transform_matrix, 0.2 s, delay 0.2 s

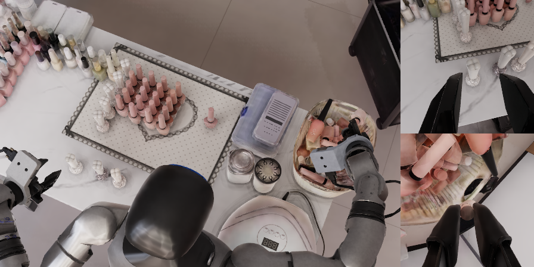R 389 -237 142, 64 21 -74, 48 64 60, 12. L 75 325 141, 80 -21 -56, -26 -97 -2, 35. Camera -163 -116 1320, 34 14 -93, 38 -93 0
right matrix: -0.600 0.484 0.637 0.389 0.739 0.640 0.209 -0.237 -0.306 0.596 -0.742 0.142; gripper: 0.012
left matrix: 0.533 -0.261 0.805 0.075 -0.158 -0.965 -0.208 0.325 0.831 -0.016 -0.556 0.141; gripper: 0.035

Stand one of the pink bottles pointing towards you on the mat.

right matrix: -0.554 0.523 0.648 0.393 0.817 0.489 0.304 -0.186 -0.158 0.698 -0.698 0.167; gripper: 0.000
left matrix: 0.533 -0.262 0.805 0.075 -0.160 -0.965 -0.208 0.325 0.831 -0.018 -0.556 0.141
